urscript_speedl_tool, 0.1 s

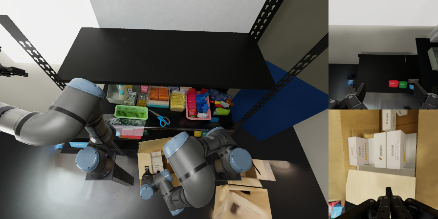R -99 1200 172, -7 88 47, 13 47 -87, 0. L -747 601 552, 0 88 48, 100 0 0, 88. Camera 1015, 2 86 51, 100 -2 0

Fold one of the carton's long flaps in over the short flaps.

speedl(in_tool([0.000, 0.000, 0.000, 0.00, 0.00, 0.00]), a=5) # right
rq_move(255) # right
speedl(in_tool([0.000, 0.000, 0.000, 0.00, 0.00, 0.00]), a=5) # left
rq_move(0) # left
